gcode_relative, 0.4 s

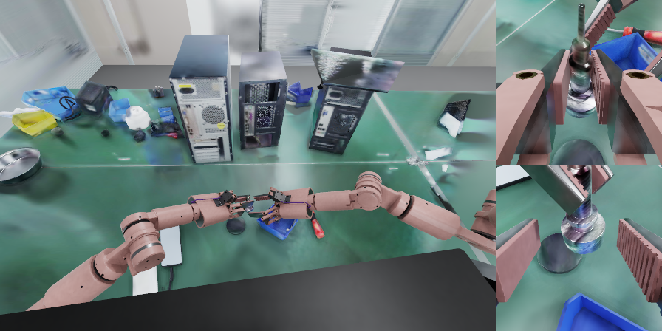R 392 -84 130, 34 74 -57, 91 -41 1, 55. L 400 -60 157, 38 -76 -53, -91 -42 -4, 14. Base. Head -6 50. Camera 61 -8 756, 62 -10 -78, -13 -99 2

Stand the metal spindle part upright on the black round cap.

T1 G91 G1 X-22.2 Y-49.3 Z17.0 A0.2 B0.0 C0.0 S55.7
T2 G91 G1 X-10.5 Y32.4 Z-36.2 A1.3 B2.6 C-0.2 S0.0
M100 (base) 0.0 0.0 -0.1
